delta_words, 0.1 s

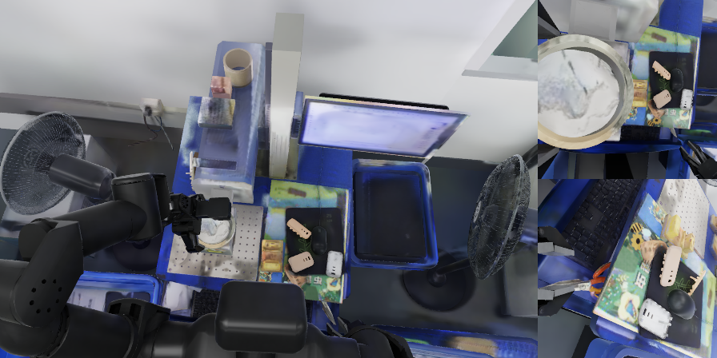R 227 1338 15, -38 71 59, 90 13 42, 35. L -161 995 251, 26 97 0, 0 0 -100, 105. Camera 1362, 1 93 36, 100 -1 0

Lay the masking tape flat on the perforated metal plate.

R near 1 tipaway 0 open 1 L up 8 near 1 close 41
